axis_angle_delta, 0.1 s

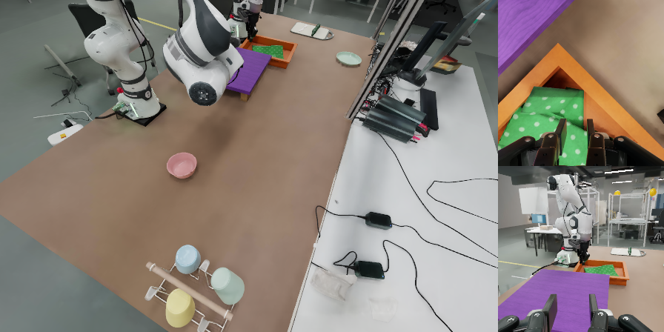R 430 -405 378, -33 93 -17, 94 33 0, 40. L 177 327 107, -11 1 -99, -80 60 9, 27. Camera 831 -1084 771, -21 54 -82, 89 45 6

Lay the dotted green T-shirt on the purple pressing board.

right rotation: -0.68 0.33 0.66 0.1; gripper: 4.0
left position: 0.0 0.9 -3.7; rotation: -0.89 0.43 -0.13 3.2; gripper: 2.7
